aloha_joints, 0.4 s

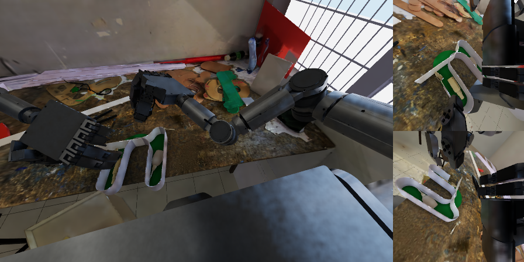R joints -13 98 146 79 -25 -72 -25, 409 86 236, -14 58 -80, -94 18 29, 64, tips -106 -39 150, -138 -107 152, -115 -126 153, -51 -80 42, -35 -101 41. L joints -153 -72 -84 57 62 132 83, 321 259 163, 28 -10 -95, -2 -99 10, 78, tips -109 43 150, -142 126 148, -119 145 148, -47 84 39, -29 104 41. Torso joints 96. Base. Head -14 52. Camera 34 -16 568, 59 -15 -79, -25 -97 0
[-2.664, -1.259, -1.463, 1.003, 1.074, 2.301, 1.445, 0.47, -0.109, 0.043, 0.150, -0.142, 0.126, 0.148, -0.119, 0.145, 0.148, -0.047, 0.084, 0.039, -0.029, 0.104, 0.041, -0.229, 1.715, 2.543, 1.387, -0.442, -1.251, -0.440, 0.40, -0.106, -0.039, 0.150, -0.138, -0.107, 0.152, -0.115, -0.126, 0.153, -0.051, -0.080, 0.042, -0.035, -0.101, 0.041, 0.096, 0.000, 0.000, 0.000, -0.251, 0.900]

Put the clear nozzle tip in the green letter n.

[-2.688, -1.260, -1.470, 1.001, 1.056, 2.302, 1.412, 0.46, -0.109, 0.043, 0.150, -0.142, 0.126, 0.148, -0.119, 0.145, 0.148, -0.047, 0.084, 0.039, -0.029, 0.104, 0.041, -0.229, 1.715, 2.543, 1.387, -0.442, -1.251, -0.440, 0.38, -0.106, -0.040, 0.150, -0.138, -0.107, 0.152, -0.114, -0.126, 0.153, -0.052, -0.080, 0.041, -0.035, -0.101, 0.041, 0.096, 0.000, 0.000, 0.000, -0.249, 0.898]
